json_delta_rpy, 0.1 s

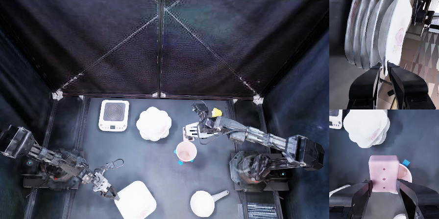R 115 -141 235, 11 37 -92, 18 -92 -34, 35. L -142 182 97, -46 -74 -50, -14 -49 86, 7. Camera -236 5 1243, 43 -3 -90, 1 -100 3

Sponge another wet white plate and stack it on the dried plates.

{"right": {"position": {"x": 7.5, "y": -2.6, "z": -6.3}, "rotation": {"roll": -1.2, "pitch": 0.8, "yaw": -0.6}, "grip": 0.00}, "left": {"position": {"x": 0.1, "y": 0.5, "z": -1.1}, "grip": 0.00}}
